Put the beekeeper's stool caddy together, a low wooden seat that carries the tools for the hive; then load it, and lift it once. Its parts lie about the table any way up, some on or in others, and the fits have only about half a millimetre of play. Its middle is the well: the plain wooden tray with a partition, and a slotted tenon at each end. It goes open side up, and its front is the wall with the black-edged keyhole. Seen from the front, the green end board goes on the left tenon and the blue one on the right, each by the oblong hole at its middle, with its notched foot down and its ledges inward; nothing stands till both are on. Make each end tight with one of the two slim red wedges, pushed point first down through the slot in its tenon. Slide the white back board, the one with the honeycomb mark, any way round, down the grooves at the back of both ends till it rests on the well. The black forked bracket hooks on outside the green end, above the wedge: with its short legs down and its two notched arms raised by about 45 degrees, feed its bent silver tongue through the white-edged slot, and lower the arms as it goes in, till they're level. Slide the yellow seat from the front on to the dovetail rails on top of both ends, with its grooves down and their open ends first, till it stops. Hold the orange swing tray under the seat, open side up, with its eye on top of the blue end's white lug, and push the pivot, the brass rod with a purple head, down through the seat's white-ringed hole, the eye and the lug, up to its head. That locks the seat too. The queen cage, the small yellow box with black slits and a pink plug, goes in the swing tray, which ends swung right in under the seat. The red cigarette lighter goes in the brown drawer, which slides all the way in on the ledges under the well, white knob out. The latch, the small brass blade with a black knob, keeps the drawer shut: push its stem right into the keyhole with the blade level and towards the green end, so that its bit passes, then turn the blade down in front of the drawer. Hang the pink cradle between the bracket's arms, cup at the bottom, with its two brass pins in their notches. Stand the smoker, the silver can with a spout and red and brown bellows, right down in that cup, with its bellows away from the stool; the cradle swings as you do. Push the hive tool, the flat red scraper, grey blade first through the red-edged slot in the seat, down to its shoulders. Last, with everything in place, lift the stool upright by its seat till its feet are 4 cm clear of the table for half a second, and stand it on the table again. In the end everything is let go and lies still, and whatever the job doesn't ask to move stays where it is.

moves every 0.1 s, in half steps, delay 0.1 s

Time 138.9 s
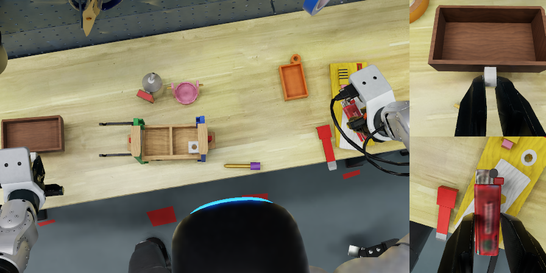C581 R569741300482596520589507546023e582670256 L431740280493571570600500510010e435672220

R482480503506472496490 L554430508500506496491
R484480503506472496490 L562434508502508496491
R484478505506472496490 L566438509502508496491
R484478505506472496490 L570438509502508496491
R490484505504482496490 L572442509500508496491
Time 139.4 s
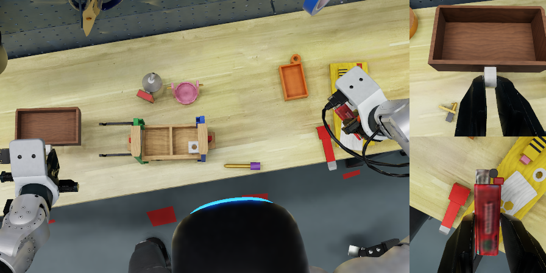C581 R565738299481596519578503563023e583668256 L442726281497571570600499504010e433660220

R494490506504492498490 L574444509502510496491
R500494506 L576446509502512498491
R500494506 L578450510502512498491
R502494506 L582454510502512498491
R502494506 L582458506500512498491
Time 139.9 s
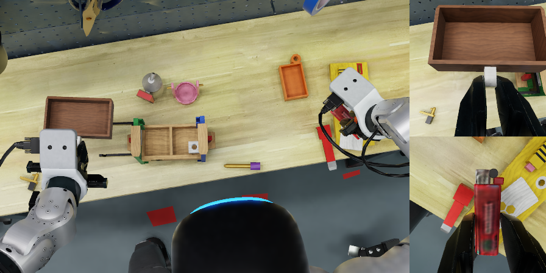C581 R563737299480596519574502568023e583667256 L457714283503571571600499497010e433655222

R502494506 L584466504500512498491
R500496504 L584472504500514500491e502568526
R500496504 L586478504498514500491
L582484504500514502491
L582492504500514502491
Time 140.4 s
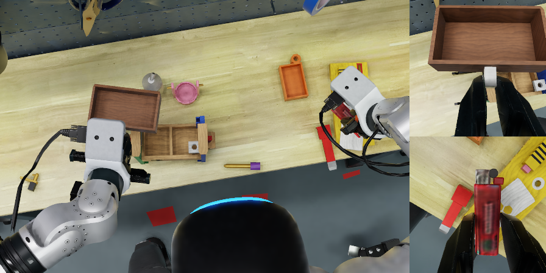C581 R564736299480596520574501567023e584667256 L475707285511570571599497488010e434666228

L584504498496514502491
L584512500496514502491
L580520500498512502491
L578526502498512504491
L548514505502508504491
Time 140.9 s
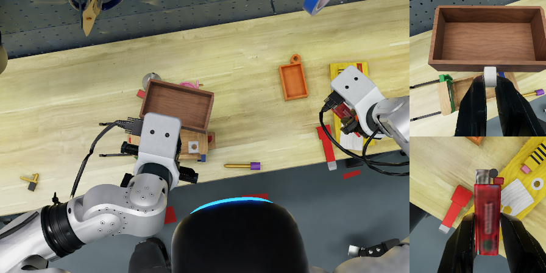C581 R564736300481596520574501567023e584667256 L494708285518571568597497477010e443680241

L548518505502508502491
L554526508502508502491
L578532510504512498491
L549520510504506500491
L548524507504506500491
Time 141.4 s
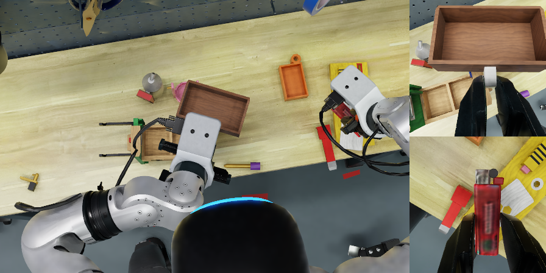C581 R564736300481596520574501567023e584667256 L506715285522572566596497471010e453688247

L556530508504508500491
L576538509504512498491
L550524508504508498491
L548528507504508498491
L554536508504508498491
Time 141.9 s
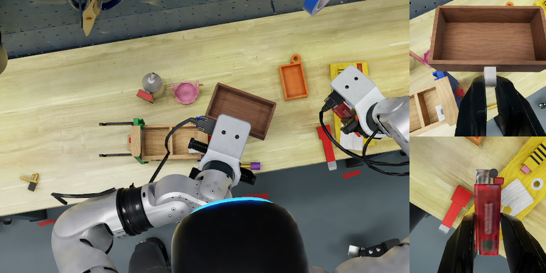C581 R564736300481596520574501567023e584667256 L516723286524572565594499466010e462693249

L570548507504510498491
L548530505504506498491
L544534505504506498491
L548544503502508496491
L560556502502510496491
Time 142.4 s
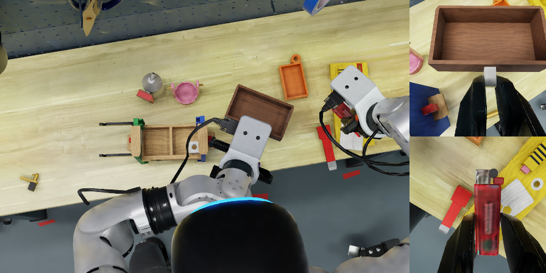C581 R564736300481596520574501567023e584667256 L525732287526572564593500462010e469695249

L542536503502506496491
L530534502504504496491
L522534502504504496491
L528536498504506496491
L526528500502506496491
